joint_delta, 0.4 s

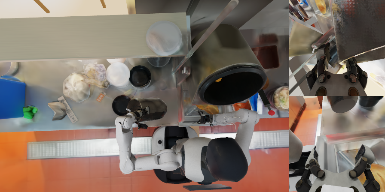R joints -162 76 90 -111 -6 11 -65, 262 -49 73, 12 94 -33, 99 -12 0, 121. L joints 117 -16 -144 -104 149 -10 84, 346 385 329, 32 -61 -72, 3 77 -64, 45. Camera 367 400 1579, 7 0 -100, -3 -100 0

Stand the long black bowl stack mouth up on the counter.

L566524442401487408446501
